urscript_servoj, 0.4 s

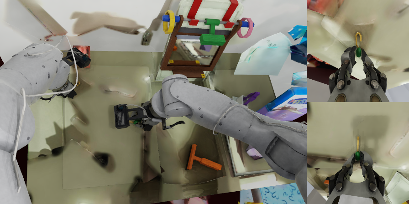R joints -24 -75 4 -68 -39 -33 58, 415 9 16, 0 26 -97, 100 3 1, 14. L joints -3 -71 56 -50 -25 -20 -28, 525 239 14, 14 -17 -98, -66 -75 4, 14. Camera 157 193 866, 35 -26 -90, -10 -97 24
servoj([-0.4198, -1.3021, 0.0638, -1.1951, -0.6867, -0.5707, 1.0084]) # right
rq_move(226) # right
servoj([-0.0544, -1.2467, 0.9734, -0.8800, -0.4333, -0.3440, -0.4938]) # left
rq_move(225) # left

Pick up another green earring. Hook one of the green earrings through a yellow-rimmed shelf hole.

servoj([-0.4155, -1.1109, 0.1335, -1.4613, -0.6621, -0.4110, 1.0302]) # right
rq_move(255) # right
servoj([-0.2260, -1.2553, 1.0157, -1.2424, -0.3312, -0.0326, -0.4342]) # left
rq_move(255) # left
